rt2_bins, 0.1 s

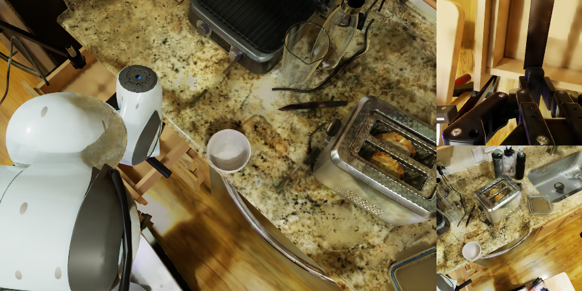R 256 282 7, -19 -3 -98, 95 25 -19, 21. Camera 238 -47 1018, 17 22 -96, 79 -61 0

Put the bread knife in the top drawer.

0 127 140 122 130 121 131 254
